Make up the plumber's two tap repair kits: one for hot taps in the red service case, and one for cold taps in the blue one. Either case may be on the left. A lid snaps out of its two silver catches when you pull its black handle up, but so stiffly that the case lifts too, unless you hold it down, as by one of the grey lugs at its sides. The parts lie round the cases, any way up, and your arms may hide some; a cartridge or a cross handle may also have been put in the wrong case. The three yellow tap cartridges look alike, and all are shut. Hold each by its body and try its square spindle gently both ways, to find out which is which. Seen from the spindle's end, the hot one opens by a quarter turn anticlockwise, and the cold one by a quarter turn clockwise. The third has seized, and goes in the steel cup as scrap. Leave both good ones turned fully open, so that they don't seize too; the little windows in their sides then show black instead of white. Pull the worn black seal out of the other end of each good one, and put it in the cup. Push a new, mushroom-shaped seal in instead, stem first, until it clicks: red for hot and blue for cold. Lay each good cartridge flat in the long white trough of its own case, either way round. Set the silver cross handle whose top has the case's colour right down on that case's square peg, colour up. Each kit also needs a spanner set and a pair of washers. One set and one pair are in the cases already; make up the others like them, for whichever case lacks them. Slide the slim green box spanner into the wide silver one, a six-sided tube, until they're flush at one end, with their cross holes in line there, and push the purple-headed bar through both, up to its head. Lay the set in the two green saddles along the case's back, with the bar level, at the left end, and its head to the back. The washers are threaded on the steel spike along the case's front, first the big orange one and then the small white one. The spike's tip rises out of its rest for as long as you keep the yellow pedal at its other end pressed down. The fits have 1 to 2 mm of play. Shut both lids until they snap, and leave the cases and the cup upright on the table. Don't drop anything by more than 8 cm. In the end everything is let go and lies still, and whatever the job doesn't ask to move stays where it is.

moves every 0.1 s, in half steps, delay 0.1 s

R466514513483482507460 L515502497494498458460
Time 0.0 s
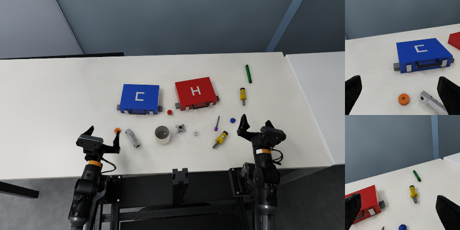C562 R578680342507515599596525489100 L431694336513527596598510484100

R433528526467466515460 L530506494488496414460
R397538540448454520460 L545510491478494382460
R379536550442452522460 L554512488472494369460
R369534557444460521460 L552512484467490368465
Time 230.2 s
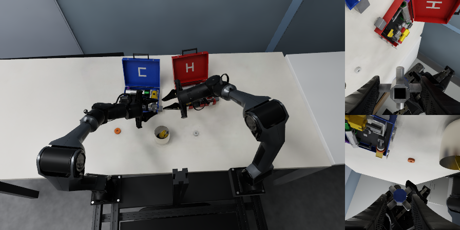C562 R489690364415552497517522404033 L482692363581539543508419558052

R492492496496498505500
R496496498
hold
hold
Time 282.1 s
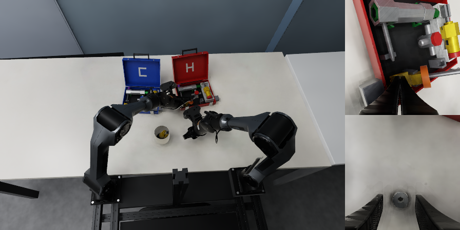C562 R524727348485596522587502550043 L514726386557574536581442491000

R505526497
R506516494
R507516493
R508516494498498497486
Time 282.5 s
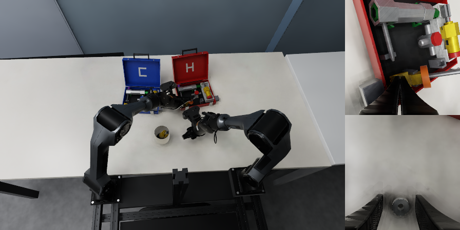C562 R524729348485596523587502550043 L514726386557574536581442491000

R508514494498498497486
R507512496498498497493
R504508495
R502504499
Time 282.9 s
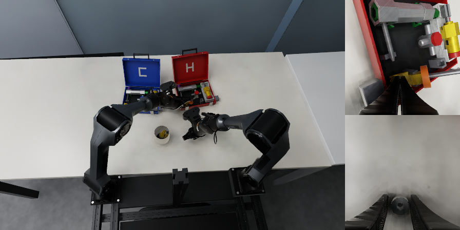C562 R525730347486597522586501550029 L514726386557574536581442491000

hold
R500500500500500500480
R500500500500500500480
R500500500500500500489
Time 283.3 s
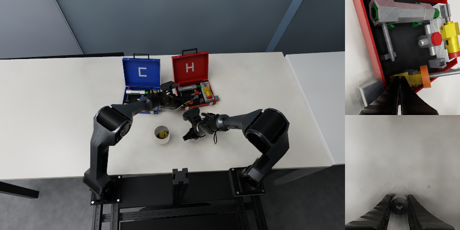C562 R525731347486597522586501550022 L514726386557574536581442491000

R500500500500500500489
R500500500500500500489
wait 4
R500500500500500500523
R500500500500500500523
R500500500500500500514
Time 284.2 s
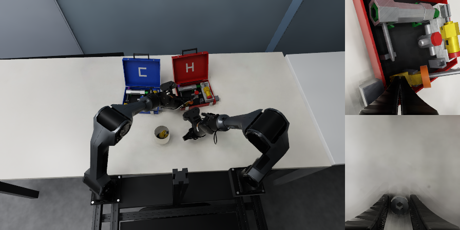C562 R525731347486597522586501550042 L514726386557574536581442491000

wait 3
R502486496
R503472493
R506460491
R507454488
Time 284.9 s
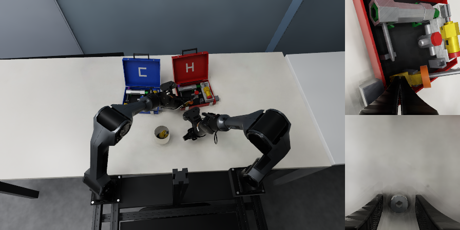C562 R526728347487597522586500551043 L514726386557574536581442491000

R505458489
R502460492
R499472496
R497478499
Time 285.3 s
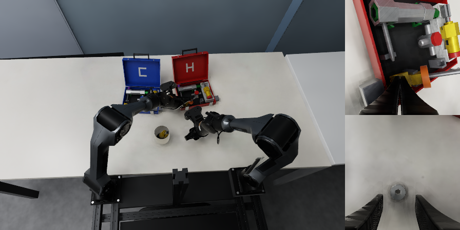C562 R527724345488597521586500551043 L514726386557574536581442491000

R494484502
R494486502
R493486504
R493486504
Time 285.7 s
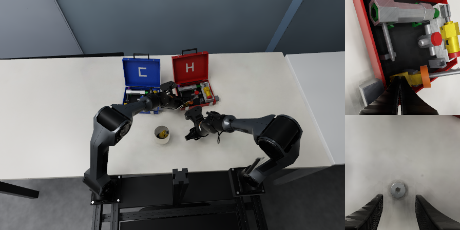C562 R527723345488597521586500551043 L514726386557574536581442491000

R495488503
R497492502
hold
hold
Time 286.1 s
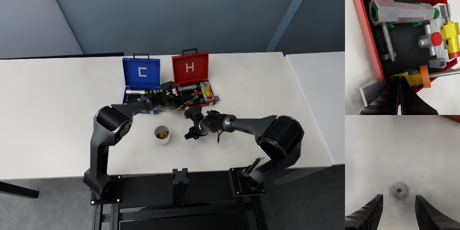C562 R526722345487597522586500551043 L514726386557574536581442491000

hold
hold
R496522505501496502500
R493546512501490502500
R492556513500490500500
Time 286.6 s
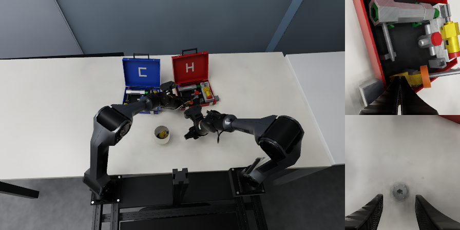C562 R525723346485596522585501553043 L514726386557574536581442491000

R497558509
R505540504
R507526500
R509516499
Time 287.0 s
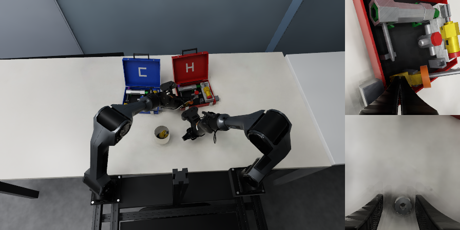C562 R523729347484596522583501555043 L514726386557574536581442491000

R511516498
R511516498499502498486
R511516498499502498486
R509512499499502498494
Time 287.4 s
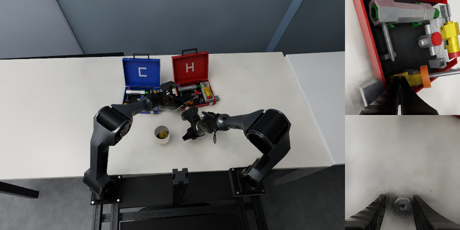C562 R524730347485596521583501555030 L514726386557574536581442491000

R506506498
hold
hold
R500500500500500500480
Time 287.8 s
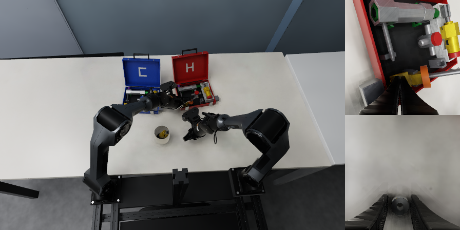C562 R525731347485597521584501555030 L514726386557574536581442491000

R500500500500500500480
R500500500500500500489
R500500500500500500489
R500500500500500500489
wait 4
R500500500500500500523
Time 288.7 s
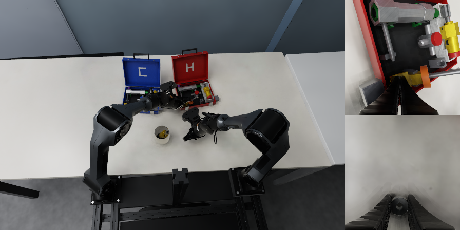C562 R525731347485597521584501555022 L514726386557574536581442491000

R500500500500500500523
R500500500500500500514
hold
hold
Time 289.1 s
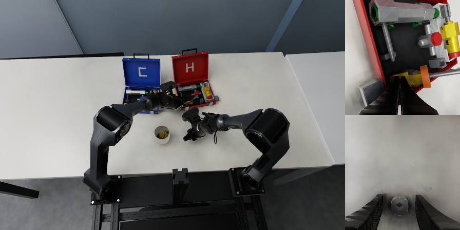C562 R525730347485597521584501555043 L514726386557574536581442491000

hold
R502486496
R504472495
R506462491
R507456488
R505458489
R503460491
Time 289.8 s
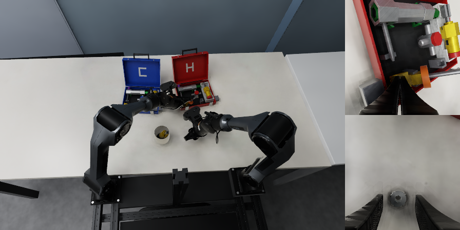C562 R526725346486597521584500555043 L514726386557574536581442491000

R498472494
R496480498
R493484500
R491484501
